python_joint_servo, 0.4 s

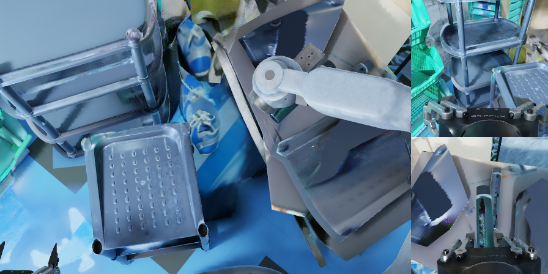R joints -152 -45 97 95 156 29 75, 522 -325 127, 24 -40 -89, -86 -51 0, 31. L joints 111 -78 -73 -136 -17 32 39, 298 335 206, 79 -20 -58, -26 -97 -2, 103. Camera 114 14 1260, 29 -7 -95, -23 -97 0
right.servo_j([-2.656, -0.786, 1.696, 1.650, 2.724, 0.501, 1.311])
right.gripper.move(0.031)
left.servo_j([1.946, -1.370, -1.266, -2.378, -0.298, 0.562, 0.683])
left.gripper.move(0.103)

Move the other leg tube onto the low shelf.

right.servo_j([-2.784, -0.925, 1.750, 1.398, 2.751, 0.565, 1.296])
right.gripper.move(0.020)
